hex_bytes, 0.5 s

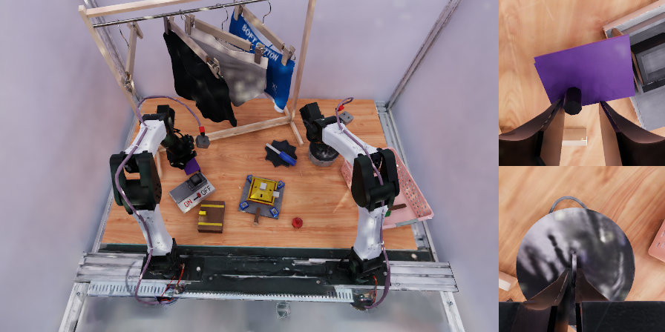R 292 870 616, 54 71 46, 63 1 -77, 4. L -257 881 542, 33 94 9, 28 -1 -96, 33. Camera 956, -1 86 51, 100 1 0

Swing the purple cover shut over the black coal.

8028027FA7FE8027FBFFF7CCA187E88FE80C55CA14
